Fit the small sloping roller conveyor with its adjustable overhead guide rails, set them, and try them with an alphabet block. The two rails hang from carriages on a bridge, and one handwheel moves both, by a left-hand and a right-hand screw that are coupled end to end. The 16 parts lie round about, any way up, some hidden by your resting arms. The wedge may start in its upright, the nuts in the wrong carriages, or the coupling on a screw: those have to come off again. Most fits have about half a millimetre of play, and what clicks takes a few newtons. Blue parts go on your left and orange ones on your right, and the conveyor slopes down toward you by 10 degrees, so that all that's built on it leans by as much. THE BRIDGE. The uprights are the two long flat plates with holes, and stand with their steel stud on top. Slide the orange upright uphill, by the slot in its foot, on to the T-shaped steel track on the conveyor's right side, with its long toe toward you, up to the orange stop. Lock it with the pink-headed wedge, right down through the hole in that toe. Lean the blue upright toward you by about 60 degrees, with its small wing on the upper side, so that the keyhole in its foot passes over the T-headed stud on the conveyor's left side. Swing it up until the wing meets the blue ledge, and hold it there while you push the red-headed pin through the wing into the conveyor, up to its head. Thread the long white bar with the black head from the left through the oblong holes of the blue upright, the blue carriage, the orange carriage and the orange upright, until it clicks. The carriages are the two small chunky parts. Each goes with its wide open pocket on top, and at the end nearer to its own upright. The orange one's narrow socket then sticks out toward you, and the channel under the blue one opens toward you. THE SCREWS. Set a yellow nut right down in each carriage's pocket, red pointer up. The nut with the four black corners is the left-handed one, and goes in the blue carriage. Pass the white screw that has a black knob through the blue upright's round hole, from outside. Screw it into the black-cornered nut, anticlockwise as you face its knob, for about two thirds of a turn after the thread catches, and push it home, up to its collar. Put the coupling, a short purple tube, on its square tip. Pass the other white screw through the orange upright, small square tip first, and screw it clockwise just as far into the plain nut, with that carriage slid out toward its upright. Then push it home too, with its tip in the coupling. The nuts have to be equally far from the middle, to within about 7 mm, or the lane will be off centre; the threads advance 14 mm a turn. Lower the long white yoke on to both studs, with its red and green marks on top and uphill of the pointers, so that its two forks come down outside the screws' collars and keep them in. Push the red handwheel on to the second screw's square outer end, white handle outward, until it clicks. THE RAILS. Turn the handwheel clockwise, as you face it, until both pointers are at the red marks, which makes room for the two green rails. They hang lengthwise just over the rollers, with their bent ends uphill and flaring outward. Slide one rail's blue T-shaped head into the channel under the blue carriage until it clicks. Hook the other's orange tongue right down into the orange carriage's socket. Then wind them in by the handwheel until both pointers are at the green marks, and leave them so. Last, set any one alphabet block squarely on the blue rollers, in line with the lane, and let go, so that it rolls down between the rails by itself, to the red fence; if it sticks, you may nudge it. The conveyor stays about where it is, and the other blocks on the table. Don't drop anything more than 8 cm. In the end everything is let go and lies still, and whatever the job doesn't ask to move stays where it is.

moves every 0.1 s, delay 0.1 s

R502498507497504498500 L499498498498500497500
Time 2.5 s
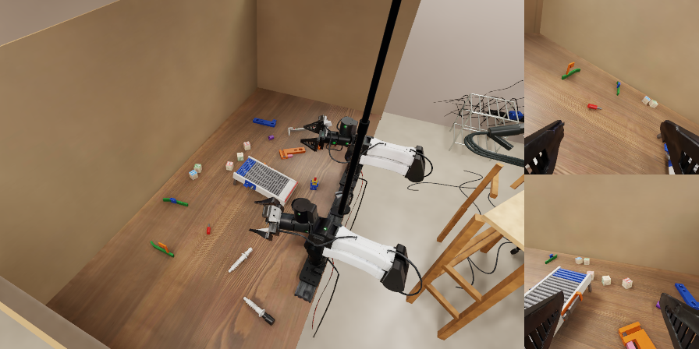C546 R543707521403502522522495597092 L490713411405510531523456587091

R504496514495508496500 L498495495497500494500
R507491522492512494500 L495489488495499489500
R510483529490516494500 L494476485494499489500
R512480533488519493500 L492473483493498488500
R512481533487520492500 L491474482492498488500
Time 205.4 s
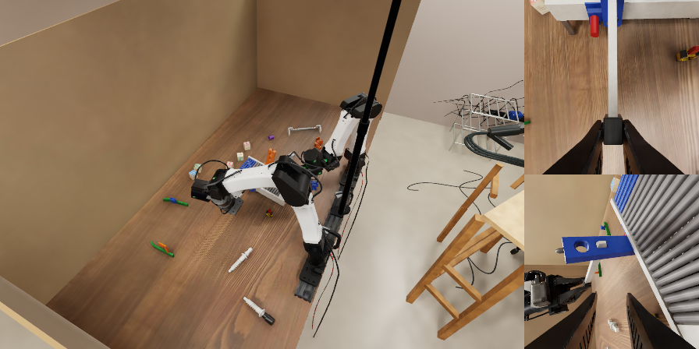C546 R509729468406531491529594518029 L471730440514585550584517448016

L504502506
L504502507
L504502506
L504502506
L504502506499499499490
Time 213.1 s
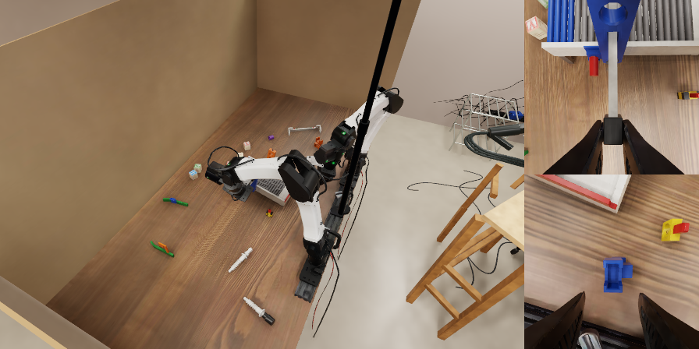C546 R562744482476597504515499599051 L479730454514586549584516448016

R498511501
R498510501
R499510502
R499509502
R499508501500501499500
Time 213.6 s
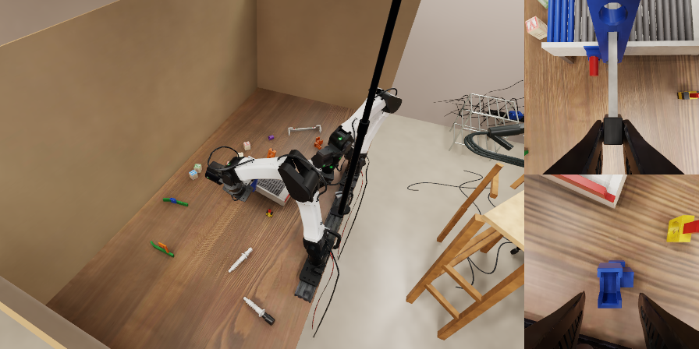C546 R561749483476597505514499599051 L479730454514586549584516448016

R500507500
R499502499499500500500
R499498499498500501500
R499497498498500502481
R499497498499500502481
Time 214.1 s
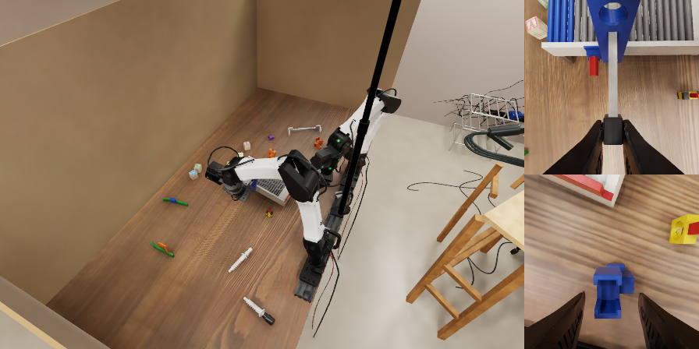C546 R561750483476597504515499599042 L479730454514586549584516448016

R499497498499500501491
R500498498
R500498498
R500497498
R499498499499500501494
R499498499499500501494
hold
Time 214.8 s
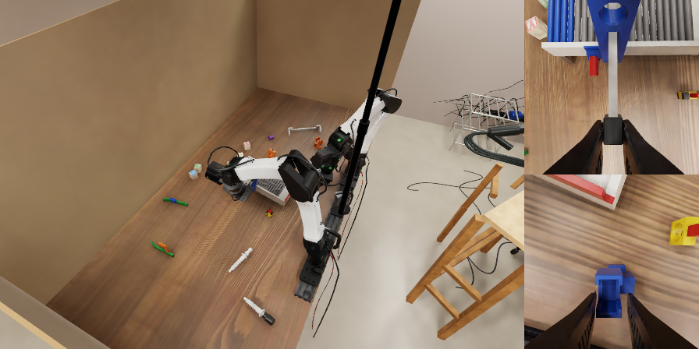C546 R560749483475597504515500599028 L479730454514586549584516448016

hold
hold
hold
R500500500500500500473
R500500500500500500473
R500500500500500500481
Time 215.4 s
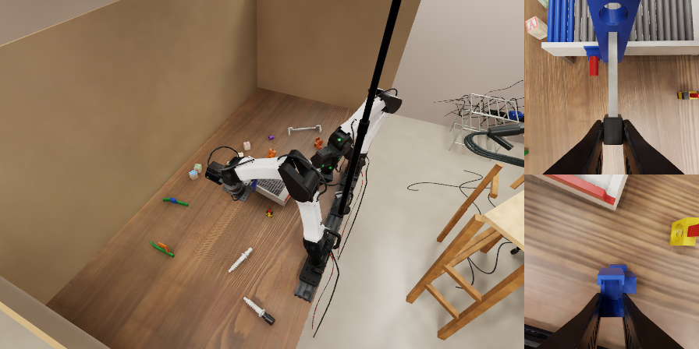C546 R560749482475597503515500599020 L479730454514586549584516448016

R500500500500500500481
R500500500500500500481
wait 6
R496481498499500502490
R491461497498501504490
R470448497499505507490
R451445496501508509490
R443450502503511508490
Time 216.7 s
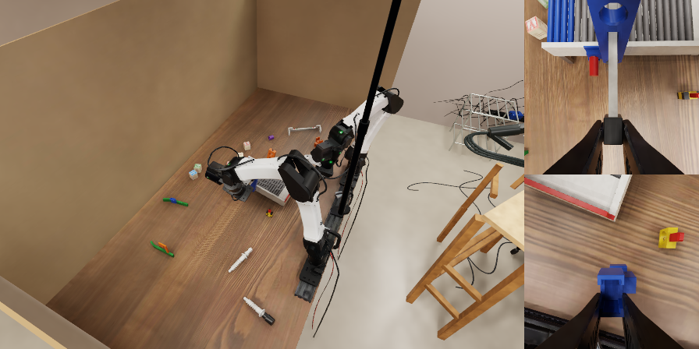C546 R555736481472596503518503598020 L479730454514586549584516448016

R440455508505513507490
R445463511504512507490
R449469512504511507490
R455475514504510506490
R467482512504507505490
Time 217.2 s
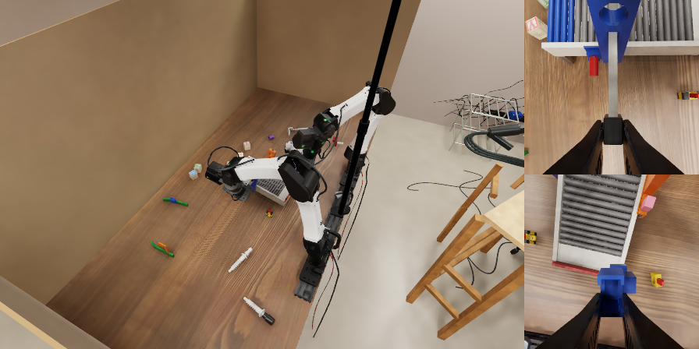C546 R533723483467594510534502594020 L479730454514586549584516448016

R467483513504507505490
R462484514503508505490
R454483517503509505490
R466487514503507504490
R465489515503507505490
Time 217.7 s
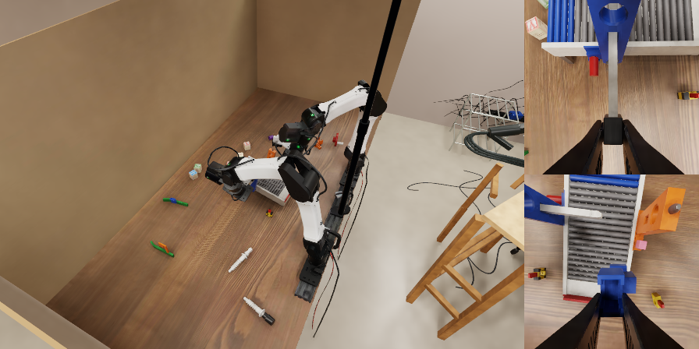C546 R521719487465593513542503591020 L479730454514586549584516448016

R461490517502508506490
R464491516502507505490
R470493515503506504490
R473494514503505504490
R475494514503505504490
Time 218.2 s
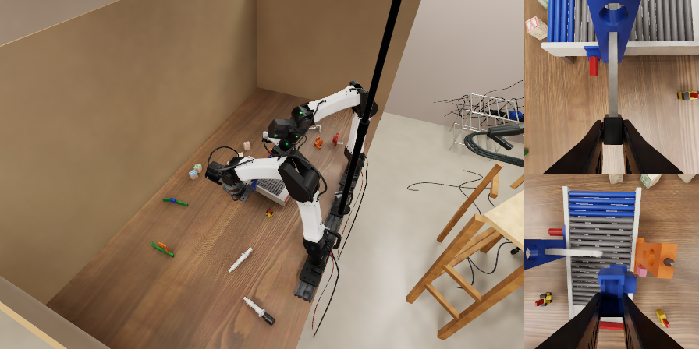C546 R511718491463592516549504587020 L479730454514586549584516448016

R479495514503505504490
R486502511503503502490
R490508509503502501490
R493512508504502500490
R497516508504501499490
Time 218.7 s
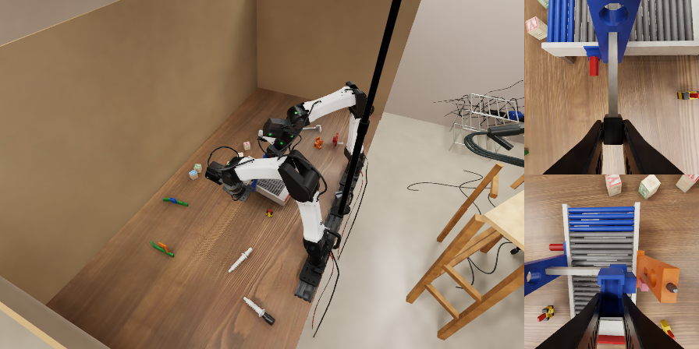C546 R507720492461590516550506586020 L479730454514586549584516448016

R500516509504501497490
R500515508504501497490
R498513508504502498490
R498515508503502499490
R498516508503502499490
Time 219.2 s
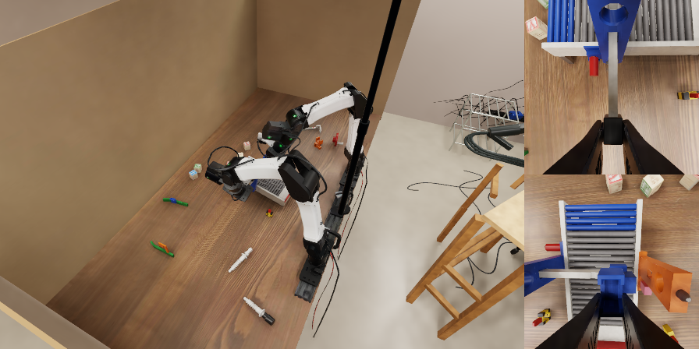C546 R507723492461591517550505586020 L479730454514586549584516448016

R498516509503501498490
R499512509503501498490
R499510508503502498490
R499507507503501498490
R499507507503501499490
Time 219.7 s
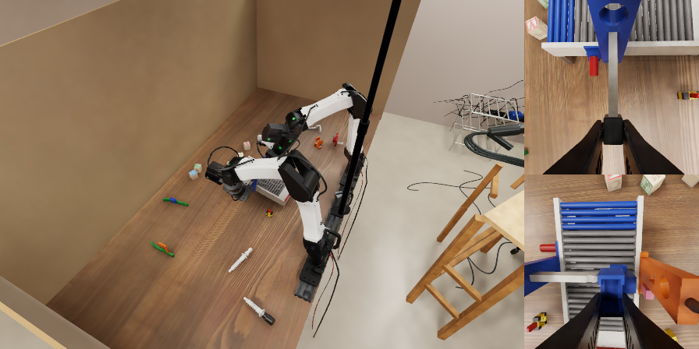C546 R506725492462591517550505586020 L479730454514586549584516448016

R499506507503501499490
R499506507503501499490
R499505506503501499490
R500504505
R500502503
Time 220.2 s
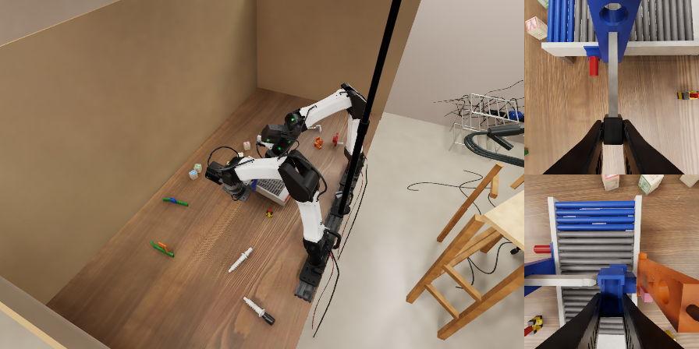C546 R506727494463591519551503586020 L479730454514586549584516448016

hold
hold
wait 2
R499500496
R499499493500500499490
R498498491
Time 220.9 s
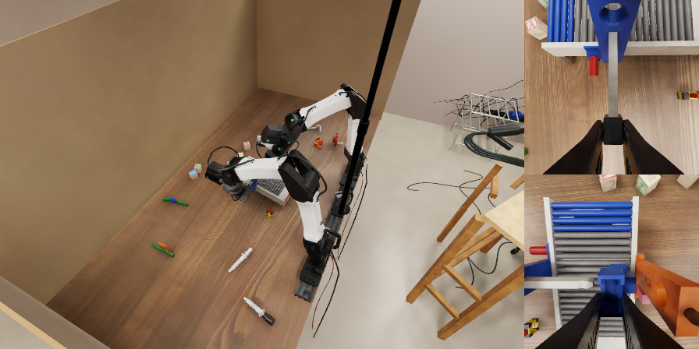C546 R507728494464591521551501586020 L479730454514586549584516448016

R497496491
R495492492
R495490492
R495489492498501503490
R495489491498500503490
R495489492
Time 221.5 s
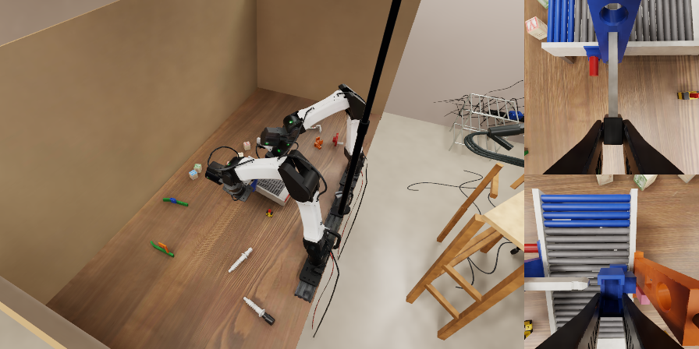C546 R506728494465591521552500586020 L479730454514586549584516448016

R496491493
R498494496
R499497497
R499498498
R500498499
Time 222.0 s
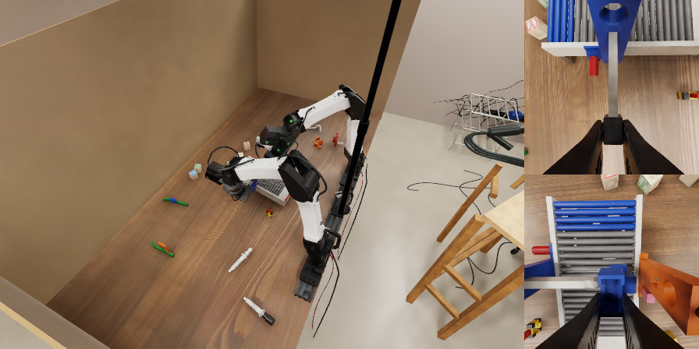C546 R506727493464591520552502586020 L479730454514586549584516448016

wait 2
R499499498
R499499497
R498499496
R498499495
R497500494
R495501492
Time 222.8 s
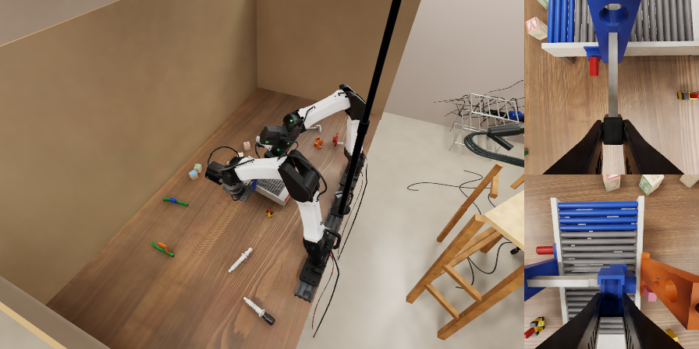C546 R505726492464591521552501585020 L479730454514586549584516448016

R494501490
R493501488
R493500488
R494499491
R496499494
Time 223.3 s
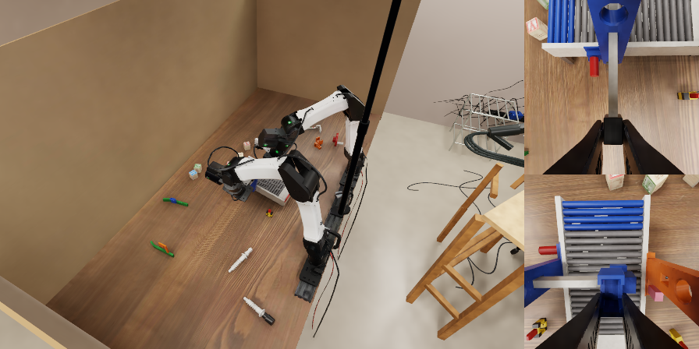C546 R504727489464591521552501585020 L479730454514586549584516448016

R497499496
R497499496
R497499496
R497499497
R498499498
R499499498
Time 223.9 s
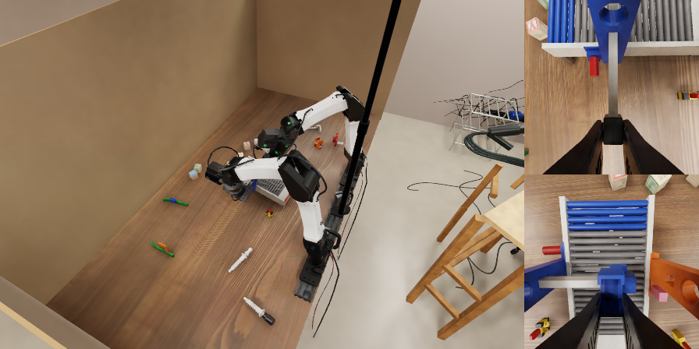C546 R504727489464591521552501586020 L479730454514586549584516448016

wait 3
R499503498
R499505497500500499490
R499505497
R499505496
R499505496
R500506498
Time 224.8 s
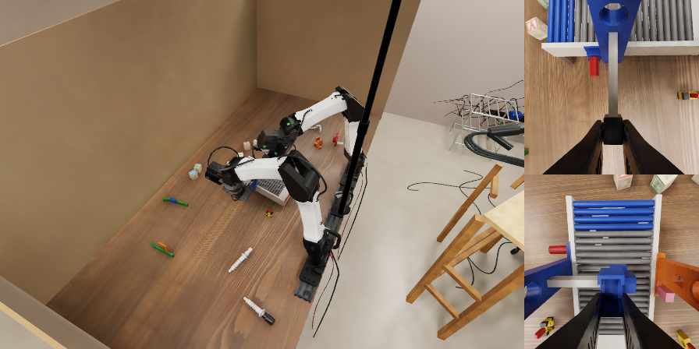C546 R502727486463591520551502586020 L479730454514586549584516448016

R500505497
R500505497
R499505497
R500505498501501497490
R500505498502501497490
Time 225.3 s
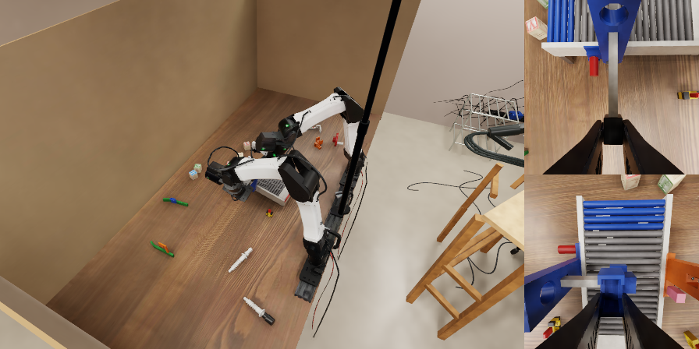C546 R501727484463591519551503586020 L479730454514586549584516448016

R500505497
R499505497
R500505497
R500505498
R500503500502501499490
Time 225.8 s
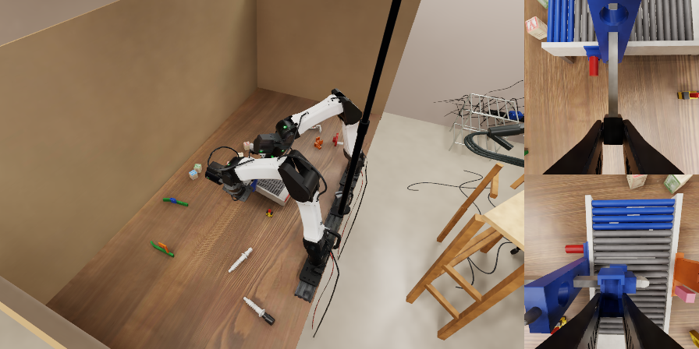C546 R499727481464591519551503586020 L479730454514586549584516448016

R501500502502501500490
R501500504
R502500504
R502500504
R502500504
R501500504
R502500504
R501500504
R501500504
R501500504
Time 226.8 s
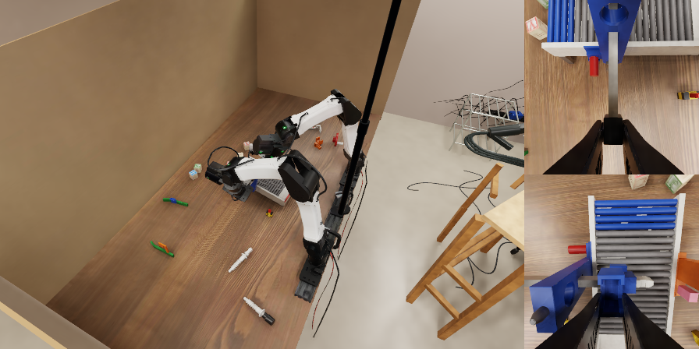C546 R499727480463591519551503586020 L479730454514586549584516448016

R501501504
R501501503
R501500503
R501501502
hold
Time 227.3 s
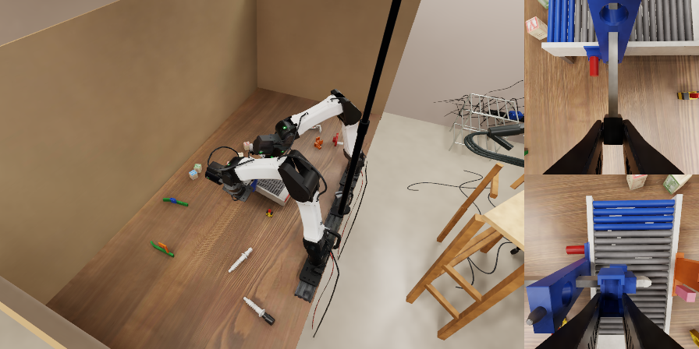C546 R499726481464591520552502586020 L479730454514586549584516448016

hold
R500500501500500500516
R500499500500500500516
R506488498500500500513
R511477495
R520464508499504501500
R526454524498508503500
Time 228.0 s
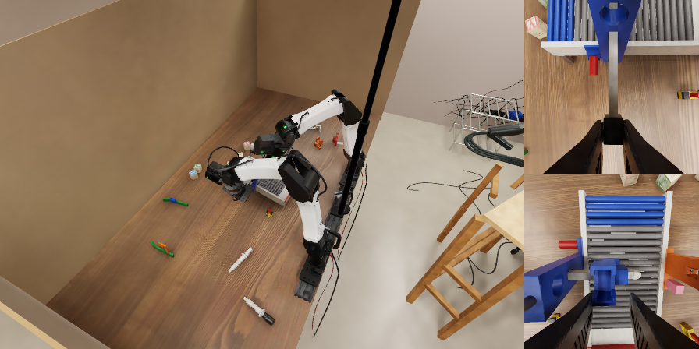C546 R503723482467592523552497585034 L479730454514586549584516448016

R529456530498509504500
R528465530499508503500
R529478529500507500500
R532487528500507498505
R534490529500507498505
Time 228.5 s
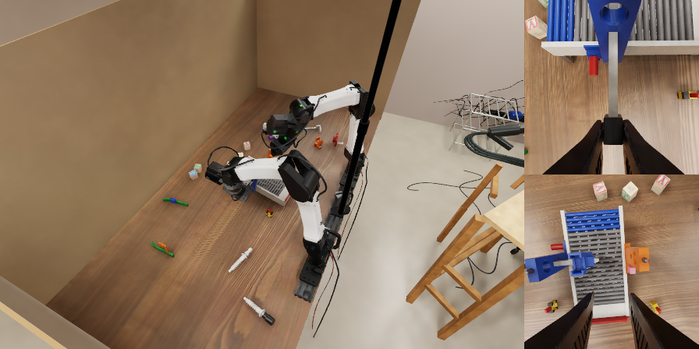C546 R516706494467590527560498580038 L479730454514586549584516448016

R534489529499508499500
R535491530499507499500
R536495530500506498500
R537499529501505497500
R537504528500504497500
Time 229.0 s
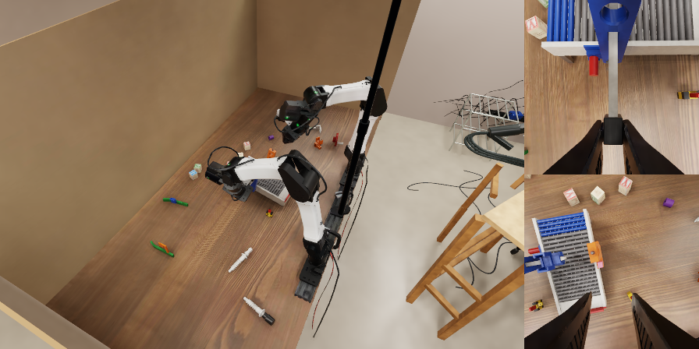C546 R528700504468590530567499574039 L479730454514586549584516448016

R537508529500504497500
R538510528500504497500
R537516526499504497506
R536521524498503497506
R531523521497502497500
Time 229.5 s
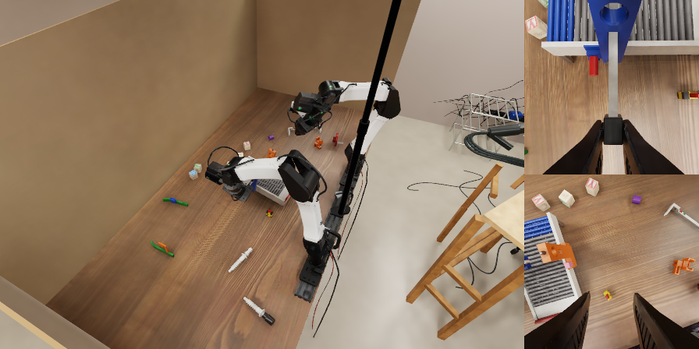C546 R544702518470588536575498566044 L479730454514586549584516448016

R528526518496501498500
R528530516496500498500
R529533516496500497500
R528535514496499497500
R526537514496499497500
